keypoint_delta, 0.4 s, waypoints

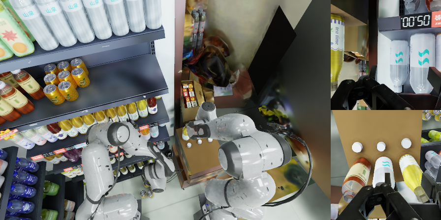R 195 1125 564, -2 100 10, -99 0 -17, 54. L -53 1245 501, 6 35 94, -100 0 6, 82. Camera 740, -2 84 55, 100 3 0

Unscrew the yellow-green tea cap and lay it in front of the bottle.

R502496495497500497506501496 L500500500495500499504500499
